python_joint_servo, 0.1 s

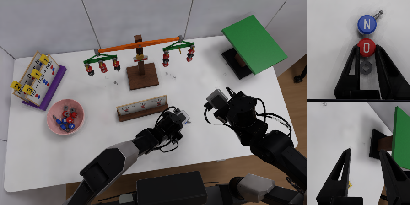R joints 30 77 -69 28 -25 -27, 304 -242 264, 82 -1 -57, 39 -71 58, 37. L joints -58 130 -80 0 -1 3, 276 -113 14, 31 -55 -78, -87 -49 0, 23. Camera 84 16 944, 32 -5 -95, -15 -99 0
right.servo_j([0.522, 1.349, -1.206, 0.493, -0.442, -0.477])
right.gripper.move(0.037)
left.servo_j([-1.007, 2.276, -1.404, -0.004, -0.011, 0.048])
left.gripper.move(0.023)

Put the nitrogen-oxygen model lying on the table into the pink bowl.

right.gripper.move(0.038)
left.servo_j([-1.008, 2.276, -1.408, -0.002, -0.011, 0.047])
left.gripper.move(0.000)
